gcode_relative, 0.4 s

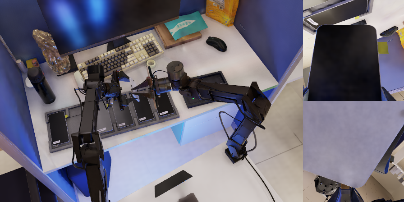R 352 -5 258, 37 91 -16, -70 16 -69, 11. L 403 -25 183, -7 -84 -54, 90 -29 33, 76. Camera -226 225 1209, 45 -24 -86, -48 -88 -1

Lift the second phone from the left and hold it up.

T1 G91 G1 X5.4 Y-2.9 Z1.9 A6.9 B13.8 C-0.3 S0.0
T2 G91 G1 X-1.3 Y-1.0 Z0.1 A0.0 B0.1 C-0.2 S61.8
